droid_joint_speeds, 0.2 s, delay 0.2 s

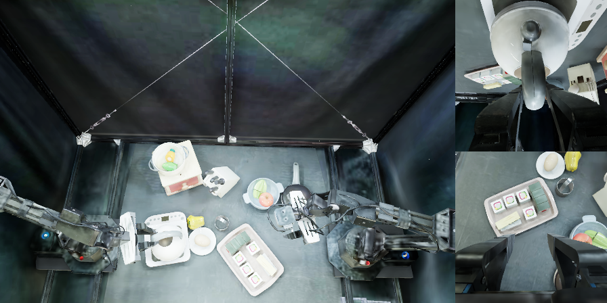R joints -16 -32 34 16 62 -35, 24 -180 234, -13 47 -87, 96 27 0, 42. L joints -18 -45 61 27 44 131, -1 223 152, 14 -58 -80, 96 27 -2, 20. Camera -222 1 1247, 44 0 -90, 2 -100 2

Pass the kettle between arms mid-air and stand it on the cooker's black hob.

[0.00, 0.00, 0.00, 0.00, 0.00, 0.00, 0.28, 0.01, -0.01, 0.01, -0.02, -0.01, 0.00, 1.00]
